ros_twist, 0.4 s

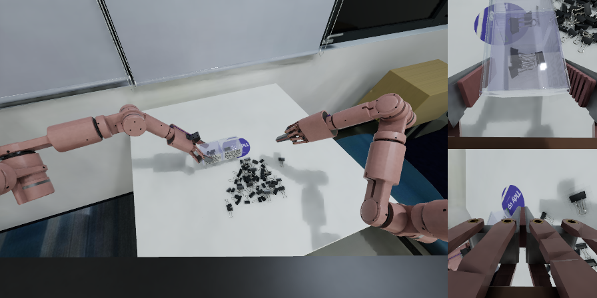R 569 -212 132, 38 55 -74, -40 -62 -67, 0. L 563 62 57, 18 -64 -75, -96 -26 0, 69. Base. Camera 59 0 658, 66 0 -75, 0 -100 -1

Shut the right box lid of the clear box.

right_twist: {linear: {x: 0.000, y: -0.001, z: -0.001}, angular: {x: 0.00, y: 0.00, z: 0.00}}
right_gripper: {position: 0.000}
left_twist: {linear: {x: -0.060, y: 0.223, z: -0.005}, angular: {x: 0.02, y: 0.01, z: 0.01}}
left_gripper: {position: 0.058}
cmd_vel: {linear: {x: 0.000, y: 0.000}, angular: {z: 0.002}}
